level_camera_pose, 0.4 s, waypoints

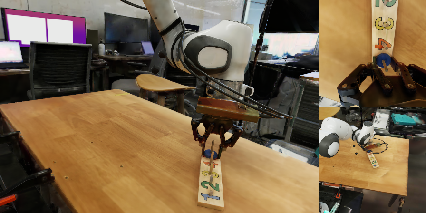R 171 305 539, -2 100 0, -97 -2 23, 38. Camera 332, 2 32 95, 100 -8 0
R543576385498600500403498523038

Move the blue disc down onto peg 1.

R543556384498600500403498523000
